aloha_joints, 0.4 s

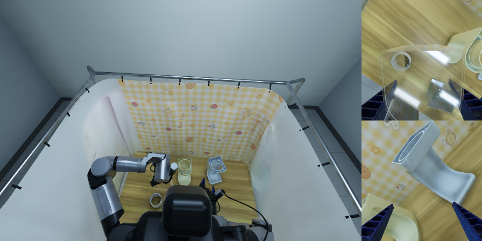R joints -21 -49 77 -121 54 83 58, 370 -195 133, 96 -14 -26, -28 -69 -67, 102. L joints -105 60 -77 -123 93 87 -35, 325 108 287, 22 10 -97, 57 -82 4, 94. Camera -60 -7 1278, 66 2 -75, 4 -100 1
[-1.828, 1.045, -1.338, -2.145, 1.625, 1.516, -0.612, 0.91, -0.367, -0.858, 1.344, -2.110, 0.940, 1.453, 1.021, 0.99]

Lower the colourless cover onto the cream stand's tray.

[-1.902, 0.960, -1.304, -1.982, 1.658, 1.566, -0.469, 0.72, -0.405, -0.850, 1.362, -2.128, 0.861, 1.463, 0.862, 1.00]
